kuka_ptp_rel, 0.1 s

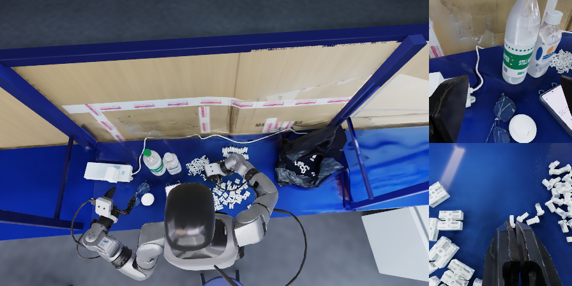R joints -48 -35 54 26 16 -5 62, 241 -24 11, -20 70 -68, 97 26 -1, 4. L joints 17 20 75 -39 -21 46 -80, 163 281 181, 89 -36 -29, -37 -93 4, 80. Camera -34 -40 1026, 40 -2 -91, -7 -100 0

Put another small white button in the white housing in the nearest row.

R: PTP_REL {A1 -0.05, A2 -0.85, A3 -0.20, A4 -1.40, A5 0.34, A6 0.87, A7 0.25}
R: GRIP(0.0)
